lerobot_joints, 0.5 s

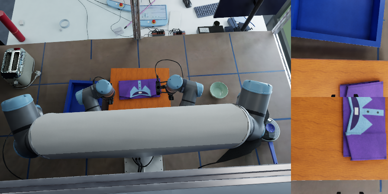R joints 29 -64 131 -112 97 -19, 367 -199 251, 22 -1 -98, 98 -2 22, 32. L joints -29 -119 -129 -69 -98 -160, 367 183 248, 21 0 -98, 98 -3 21, 32. Camera -192 -11 1624, 36 -2 -93, -7 -100 -1
{"right_j1.pos": 28.5, "right_j2.pos": -63.5, "right_j3.pos": 130.9, "right_j4.pos": -111.9, "right_j5.pos": 96.8, "right_j6.pos": -19.0, "right_grip.pos": 37, "left_j1.pos": -28.9, "left_j2.pos": -119.0, "left_j3.pos": -129.1, "left_j4.pos": -69.5, "left_j5.pos": -97.6, "left_j6.pos": -160.0, "left_grip.pos": 36}

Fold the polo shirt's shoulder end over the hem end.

{"right_j1.pos": 29.1, "right_j2.pos": -63.2, "right_j3.pos": 131.1, "right_j4.pos": -112.8, "right_j5.pos": 97.8, "right_j6.pos": -19.0, "right_grip.pos": 37, "left_j1.pos": -29.6, "left_j2.pos": -119.2, "left_j3.pos": -129.3, "left_j4.pos": -68.8, "left_j5.pos": -98.7, "left_j6.pos": -159.9, "left_grip.pos": 36}
